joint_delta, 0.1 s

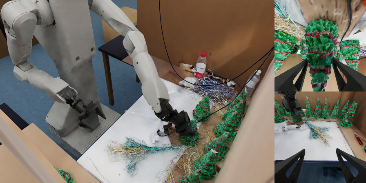R joints 31 -3 -3 125 -3 -27 1, 443 -244 112, 92 1 -39, 1 -100 1, 90. L joints 64 -1 -81 -33 -73 1 64, 846 9 103, 61 42 -67, -58 81 -2, 68. Torso joints -275. Base. Camera 960 -625 930, -42 59 -70, 82 58 0

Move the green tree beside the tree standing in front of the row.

R500500500500500500500499 L502515500469501497519493 B500500500
